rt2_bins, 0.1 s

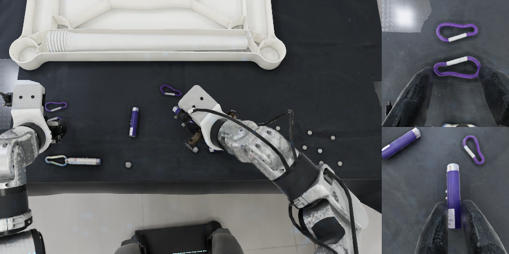R 342 -48 40, 45 44 -78, 69 -73 -1, 12. L 368 236 28, 48 -2 -88, -5 -100 -1, 47. Camera 149 -8 719, 26 -5 -96, -11 -99 3

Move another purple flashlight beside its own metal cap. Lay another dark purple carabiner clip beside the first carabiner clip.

0 126 129 128 129 128 141 255 128 127 127 128 128 128 124
